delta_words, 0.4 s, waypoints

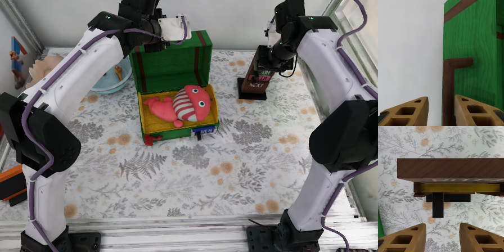R 274 513 506, 2 90 43, 100 -1 -4, 29. L -45 434 554, 34 57 75, 16 75 -64, 23. Camera 702, 5 88 48, 100 -6 0

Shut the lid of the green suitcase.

R left 1 up 5 near 2 tipaway 0 open 1 L right 5 down 18 away 8 tipnear 1 close 1
